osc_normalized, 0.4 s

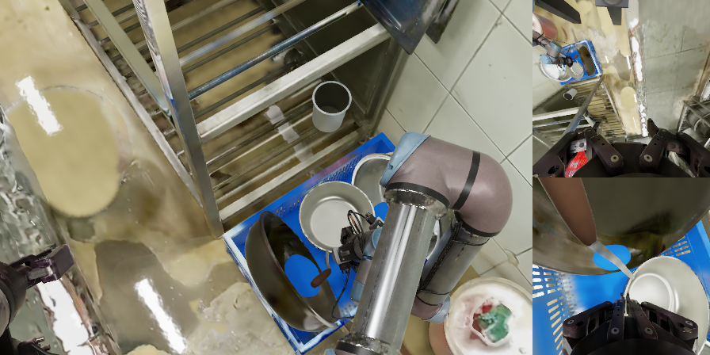R 430 -298 130, 22 16 -96, 98 -1 22, 4. L 381 284 984, 49 2 -87, -3 100 0, 87. Camera 142 26 1682, 34 -11 -93, -30 -95 0

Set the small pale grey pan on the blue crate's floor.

[-0.001, 0.004, -0.099, 0.014, -0.014, 0.003, 1.00, 0.000, 0.000, 0.000, 0.000, 0.000, 0.000, -0.99]
